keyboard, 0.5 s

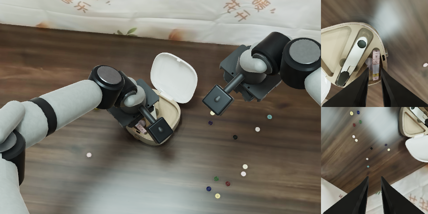R 167 913 455, 0 100 0, -69 0 73, 22. L -60 1068 466, -1 100 1, -75 0 -66, 21. Camera 1118, 0 91 42, 100 0 0

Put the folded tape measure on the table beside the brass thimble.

L> a3 r8 s1 x16
